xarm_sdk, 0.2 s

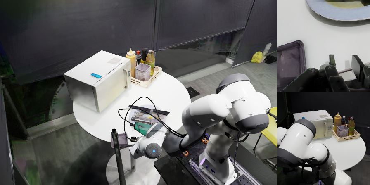R 290 334 47, 70 -23 -68, -54 -80 -28, 30. Camera -372 732 1031, 67 -39 -63, -50 -86 0
arm.set_servo_cartesian([290.5, 334.2, 47.2, -157.7, -42.8, -49.5])
arm.set_gripper_position(287)

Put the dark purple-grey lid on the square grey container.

arm.set_servo_cartesian([302.7, 338.5, 57.2, -153.2, -29.9, -59.5])
